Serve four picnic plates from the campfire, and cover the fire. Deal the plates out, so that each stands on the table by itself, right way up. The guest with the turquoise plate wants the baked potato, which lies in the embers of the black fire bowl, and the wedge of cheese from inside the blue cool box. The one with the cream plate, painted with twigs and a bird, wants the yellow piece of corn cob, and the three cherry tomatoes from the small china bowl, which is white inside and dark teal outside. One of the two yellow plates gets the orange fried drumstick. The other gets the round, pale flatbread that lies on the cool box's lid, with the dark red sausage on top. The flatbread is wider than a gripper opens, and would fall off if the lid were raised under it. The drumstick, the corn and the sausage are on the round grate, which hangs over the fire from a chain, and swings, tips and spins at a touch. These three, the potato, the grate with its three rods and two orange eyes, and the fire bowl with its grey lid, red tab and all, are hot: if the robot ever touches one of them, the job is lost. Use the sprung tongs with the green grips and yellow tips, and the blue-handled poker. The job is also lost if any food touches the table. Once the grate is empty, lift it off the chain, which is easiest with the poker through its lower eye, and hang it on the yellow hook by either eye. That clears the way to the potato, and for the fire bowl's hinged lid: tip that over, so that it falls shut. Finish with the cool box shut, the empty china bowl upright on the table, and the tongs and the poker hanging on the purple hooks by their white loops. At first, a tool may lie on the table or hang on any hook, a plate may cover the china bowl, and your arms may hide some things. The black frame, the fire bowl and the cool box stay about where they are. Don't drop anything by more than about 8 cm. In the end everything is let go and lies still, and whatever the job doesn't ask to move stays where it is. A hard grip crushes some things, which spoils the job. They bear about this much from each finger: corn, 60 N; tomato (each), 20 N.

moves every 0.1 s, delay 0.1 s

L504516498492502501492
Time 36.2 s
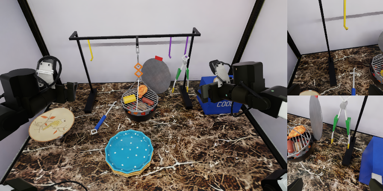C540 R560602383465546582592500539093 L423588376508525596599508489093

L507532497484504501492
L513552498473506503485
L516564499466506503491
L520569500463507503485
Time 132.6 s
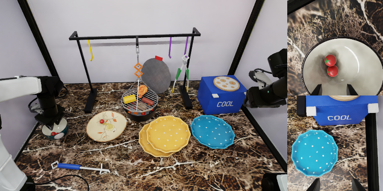C540 R600609364499587550600501501046 L393646371478598501539507592034

L497496498
hold
hold
hold
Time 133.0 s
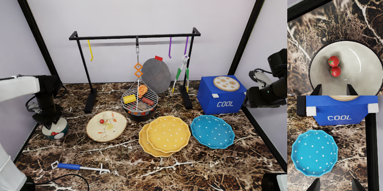C540 R600609364499587550600501501046 L392645370476597502538508592034

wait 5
L499508500
L498515500
L497521501
L496523504
L496522508
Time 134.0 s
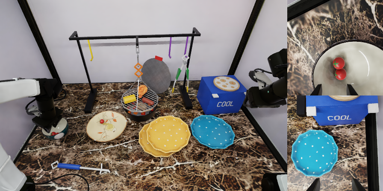C540 R600609364499587550600501501046 L391648368476597500537510592034

L497522508
L497521508
L497521508
L498520508
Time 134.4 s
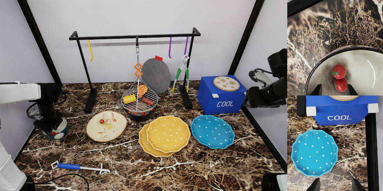C540 R600609364499587550600501501046 L390653369476597501536509593034

L498520508
L500519508
L501518508
L502514506
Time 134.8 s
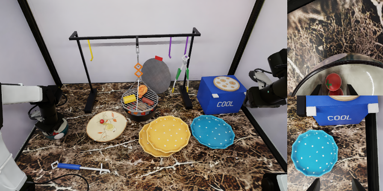C540 R600609364499587550600501501046 L389657371475597502536507593034

L502511503
L502507502499501500495
L502506501498501500495
L502506501498501499495
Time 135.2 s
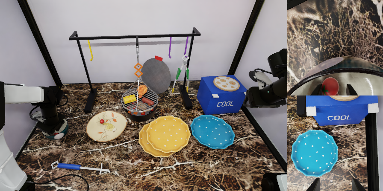C540 R600609364499587550600501501046 L389659371475597503536507593032

L502506501498501500495
L501504502499501500495
L501501502500501500495
L500500503501501499495
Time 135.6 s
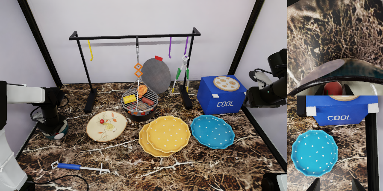C540 R600609364499587550600501501046 L389661371475597501536509593026

L500499502501501499495
L501499502
L502499502
L502500501
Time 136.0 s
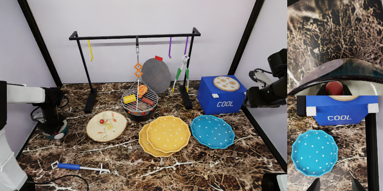C540 R600609364499587550600501501046 L389661371475597501537509592022

L501499501
L502494501
L504488501
L506480501
L506472502
L507461500
L509452498
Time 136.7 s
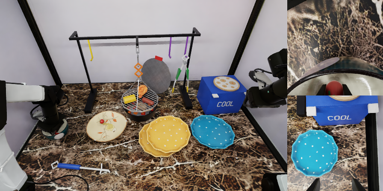C540 R600609364499587550600501501046 L389658372476597500538509592022

L510452496
L509457494
L507473491
L505484491
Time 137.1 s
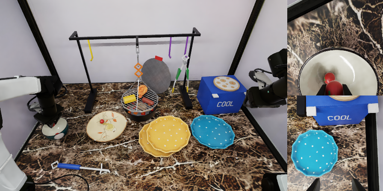C540 R600609364499587550600501501046 L391646373476597503538507592022

L504490493
L504490496
L504490498
L504490499
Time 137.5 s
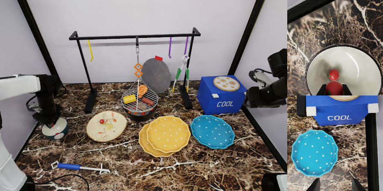C540 R600609364499587550600501501046 L391645372476597500538510592022

L504491500
L503493500
L501496500
hold
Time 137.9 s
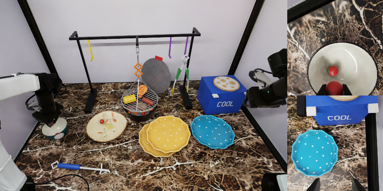C540 R600609364499587550600501501046 L392643372476597502537508592022

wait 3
L507498503500508500500
L513496506501515500500
L528492510502527500500
L538487513504536499500
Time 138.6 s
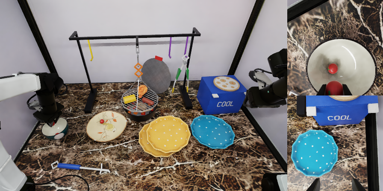C540 R600609364499587550600501501046 L394643372476597502543508590022

L549487517506541499500
L554488519507544499500
L558493522508544499500
L560498524509545499500
